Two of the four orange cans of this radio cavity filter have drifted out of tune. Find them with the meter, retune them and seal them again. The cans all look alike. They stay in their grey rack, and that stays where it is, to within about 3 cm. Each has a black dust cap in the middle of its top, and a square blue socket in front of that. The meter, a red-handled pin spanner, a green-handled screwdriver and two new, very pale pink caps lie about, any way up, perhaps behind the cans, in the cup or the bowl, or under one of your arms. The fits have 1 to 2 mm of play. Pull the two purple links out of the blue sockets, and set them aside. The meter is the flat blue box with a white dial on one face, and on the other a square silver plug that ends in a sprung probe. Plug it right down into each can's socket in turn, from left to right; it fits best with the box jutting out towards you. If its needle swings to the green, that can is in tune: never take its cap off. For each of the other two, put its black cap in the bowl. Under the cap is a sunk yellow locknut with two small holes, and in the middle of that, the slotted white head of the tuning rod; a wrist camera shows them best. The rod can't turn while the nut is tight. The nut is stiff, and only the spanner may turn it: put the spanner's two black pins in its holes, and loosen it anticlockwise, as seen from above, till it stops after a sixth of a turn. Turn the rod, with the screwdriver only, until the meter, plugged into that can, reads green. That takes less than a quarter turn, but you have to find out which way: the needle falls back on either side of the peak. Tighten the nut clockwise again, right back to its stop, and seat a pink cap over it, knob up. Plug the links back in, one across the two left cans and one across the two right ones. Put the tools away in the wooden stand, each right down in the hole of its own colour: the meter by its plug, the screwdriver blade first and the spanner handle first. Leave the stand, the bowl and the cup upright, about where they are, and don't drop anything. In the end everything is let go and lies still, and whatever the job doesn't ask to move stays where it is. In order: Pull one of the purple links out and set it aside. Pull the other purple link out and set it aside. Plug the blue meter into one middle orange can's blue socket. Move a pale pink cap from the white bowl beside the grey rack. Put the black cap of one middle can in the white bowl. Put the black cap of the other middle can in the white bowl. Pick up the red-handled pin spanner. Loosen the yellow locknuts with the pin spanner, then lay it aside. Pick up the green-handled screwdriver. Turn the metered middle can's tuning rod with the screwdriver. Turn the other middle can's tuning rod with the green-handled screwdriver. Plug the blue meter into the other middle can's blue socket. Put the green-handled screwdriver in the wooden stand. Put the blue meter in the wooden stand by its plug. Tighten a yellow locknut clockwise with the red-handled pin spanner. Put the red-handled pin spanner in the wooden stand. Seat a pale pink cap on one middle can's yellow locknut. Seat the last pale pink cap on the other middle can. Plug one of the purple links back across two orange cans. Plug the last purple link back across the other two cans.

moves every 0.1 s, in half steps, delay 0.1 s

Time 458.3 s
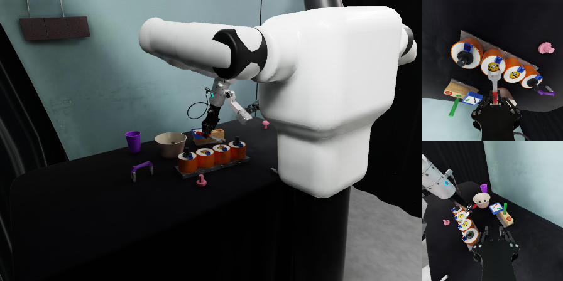C522 R536588541412547507511505599034e655523496 L499605515473595517443498418014e475509442

L487514500
L489514499
L489510499
L489504499e505492503
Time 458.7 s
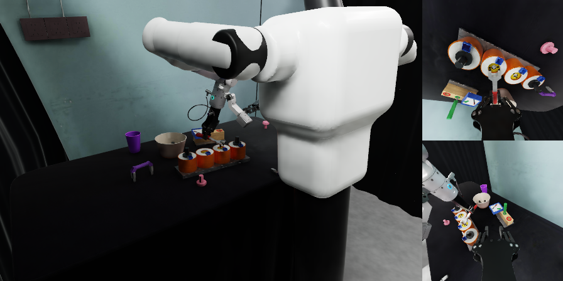C522 R536588541412547507511505599034e655523496 L498606515472595516444498417014e476509443

L491502500
L488498501
L488500501
L489500499
